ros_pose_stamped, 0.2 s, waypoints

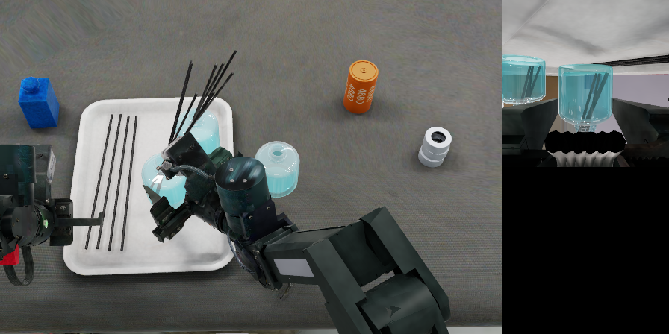R 517 120 67, 63 72 -29, -75 66 -1, 68. L 431 270 77, 49 1 -87, -3 100 0, 13. Camera -3 -9 879, 55 1 -83, 1 -100 0
right_pose: {position: {x: 0.5169, y: 0.1199, z: 0.0671}, orientation: {x: -0.334, y: 0.731, z: 0.243, w: 0.543}}
right_gripper: {position: 0.0675}
left_pose: {position: {x: 0.4315, y: 0.2701, z: 0.0767}, orientation: {x: -0.012, y: 0.967, z: 0.004, w: 0.254}}
left_gripper: {position: 0.0133}

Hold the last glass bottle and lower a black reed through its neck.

right_pose: {position: {x: 0.5189, y: 0.1205, z: 0.0480}, orientation: {x: -0.336, y: 0.728, z: 0.243, w: 0.545}}
right_gripper: {position: 0.0545}
left_pose: {position: {x: 0.4320, y: 0.2701, z: 0.0761}, orientation: {x: -0.010, y: 0.967, z: 0.004, w: 0.255}}
left_gripper: {position: 0.0130}
